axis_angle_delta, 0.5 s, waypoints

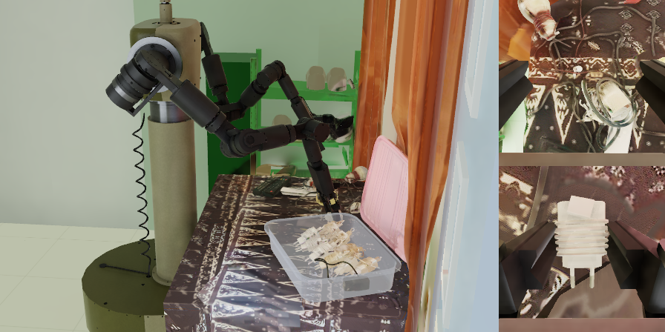R 615 -87 23, 31 14 -94, 40 -92 -1, 38. L 582 200 167, 51 0 -86, 0 -100 0, 78. Base. Camera 491 -1930 864, -8 94 -34, 100 9 0

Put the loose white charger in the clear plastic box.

right position: 0.0 0.3 5.2; rotation: -0.36 -0.08 0.93 0.5; gripper: 3.1
left position: 0.0 0.2 -0.3; rotation: 0.81 0.30 0.51 0.3
base: 0.0 0.0 0.0
